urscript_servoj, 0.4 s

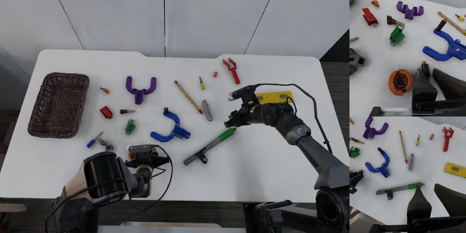R joints 10 83 -51 6 36 -19, 325 -231 174, 38 18 -91, 42 -91 0, 39. L joints -69 120 -30 -69 -45 -6, 234 90 19, 71 -5 -70, 7 -99 14, 31. Camera -9 15 903, 41 -3 -91, -1 -100 3
servoj([0.1733, 1.4417, -0.8822, 0.1011, 0.6369, -0.3367]) # right
rq_move(154) # right
servoj([-1.2105, 2.0946, -0.5247, -1.2038, -0.7856, -0.0971]) # left
rq_move(174) # left

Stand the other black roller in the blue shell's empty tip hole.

rq_move(152) # right
servoj([-1.2149, 2.1006, -0.5260, -1.2062, -0.7965, -0.0999]) # left
rq_move(255) # left
